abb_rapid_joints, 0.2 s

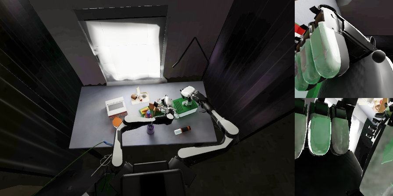R joints -25 -37 70 88 -12 -150, 470 -326 168, -15 56 -82, -97 -26 0, 41, tips 47 104 71, 48 39 74, 23 73 8, 36 71 -7, 49 71 -22. L joints 16 -126 90 86 67 12, 470 -128 101, 20 21 -96, 91 -41 10, 6, tips 29 -89 73, 28 -54 75, 18 -73 13, 35 -70 1, 50 -70 -13. Camera -133 8 1280, 51 -2 -86, -9 -100 -2
T_ROB_R: MoveAbsJ [-25.2,-36.5,70.5,88.4,-11.7,-150.0], vmax, fine, tool0;
T_ROB_R: g_MoveTo 40.6;
T_ROB_R: Set_thumb [47.1,104.3,70.7];
T_ROB_R: Set_index [48.1,38.9,74.1];
T_ROB_R: Set_middle [23.2,72.7,8.4];
T_ROB_R: Set_ring [36.4,71.4,-7.2];
T_ROB_R: Set_little [49.0,71.2,-21.6];
T_ROB_L: MoveAbsJ [15.8,-126.5,90.1,86.3,67.5,11.7], vmax, fine, tool0;
T_ROB_L: g_MoveTo 6.4;
T_ROB_L: Set_thumb [28.9,-89.3,72.7];
T_ROB_L: Set_index [27.7,-54.2,74.6];
T_ROB_L: Set_middle [17.7,-73.1,12.6];
T_ROB_L: Set_ring [34.7,-70.1,1.3];
T_ROB_L: Set_little [50.5,-70.4,-13.2];

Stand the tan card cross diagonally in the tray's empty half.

T_ROB_R: g_MoveTo 47.1;
T_ROB_R: Set_thumb [47.1,103.4,70.5];
T_ROB_R: Set_index [48.1,39.2,74.0];
T_ROB_R: Set_little [49.0,71.2,-21.7];
T_ROB_L: MoveAbsJ [16.1,-126.4,90.3,86.2,66.8,11.7], vmax, fine, tool0;
T_ROB_L: g_MoveTo 0.0;
T_ROB_L: Set_thumb [29.0,-89.5,72.8];
T_ROB_L: Set_index [27.7,-54.0,74.7];
T_ROB_L: Set_middle [17.7,-73.1,12.5];
